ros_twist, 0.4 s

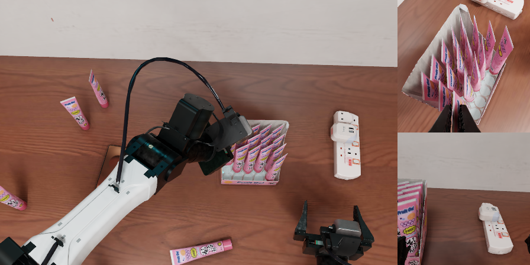R 242 -267 196, 99 -12 -6, -11 -98 15, 96. L 376 -55 220, 39 -61 -69, -88 -47 -9, 5. Camera 75 -4 878, 44 2 -90, 4 -100 0

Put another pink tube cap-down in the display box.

right_twist: {linear: {x: 0.000, y: 0.000, z: 0.000}, angular: {x: 0.00, y: 0.00, z: 0.00}}
right_gripper: {position: 0.096}
left_twist: {linear: {x: 0.007, y: -0.003, z: -0.028}, angular: {x: 0.03, y: 0.05, z: 0.00}}
left_gripper: {position: 0.000}
